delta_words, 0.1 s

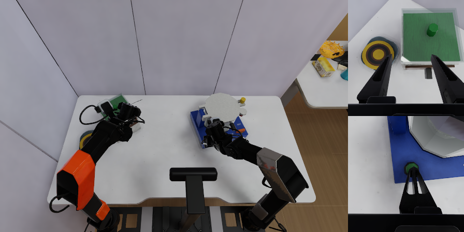R 193 853 421, -10 77 63, 99 -1 17, 0. L -251 721 431, -47 61 64, 80 -1 60, 60. Camera 943, 2 85 53, 100 -2 0

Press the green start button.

R right 1 down 2 near 1 tipaway 0 L right 0 open 1
